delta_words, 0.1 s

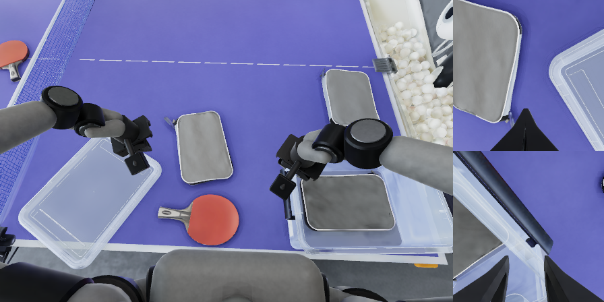R 167 572 215, 0 100 2, -80 -1 59, 32. L -221 600 291, 24 97 5, -89 24 -39, 0. Camera 775, 0 91 42, 100 0 0

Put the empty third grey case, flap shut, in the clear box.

R left 32 down 3 away 15 ccw 7 open 3 L left 1 away 1 tipaway 0
